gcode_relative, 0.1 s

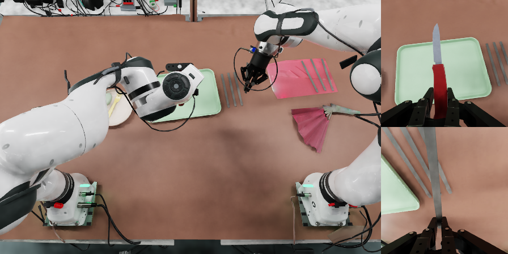R 441 -239 118, -52 28 -81, -21 -96 -20, 11. L 360 56 217, 45 1 -89, 0 -100 -1, 27. Camera -97 12 1028, 36 1 -93, 0 -100 -1

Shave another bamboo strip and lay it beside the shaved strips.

T1 G91 G1 X-0.2 Y-2.8 Z-12.6 A-2.1 B-2.0 C2.6 S0.0
T2 G91 G1 X0.0 Y0.0 Z0.0 A0.2 B-0.2 C-0.1 S0.0
